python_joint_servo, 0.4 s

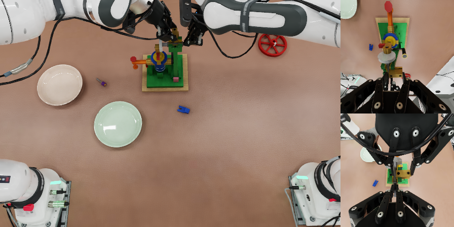R joints 25 18 15 -106 19 135 -63, 487 -48 239, -3 38 -93, 100 1 -3, 12. L joints -3 26 -43 -102 -9 142 -123, 510 4 264, 0 -51 -86, 100 1 0, 50. Camera -66 13 1039, 33 1 -94, -2 -100 -2
right.servo_j([0.440, 0.309, 0.267, -1.856, 0.335, 2.355, -1.100])
right.gripper.move(0.012)
left.servo_j([-0.053, 0.455, -0.744, -1.789, -0.161, 2.478, -2.152])
left.gripper.move(0.050)

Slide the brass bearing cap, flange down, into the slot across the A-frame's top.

right.gripper.move(0.000)
left.servo_j([-0.044, 0.416, -0.759, -1.848, -0.187, 2.506, -2.149])
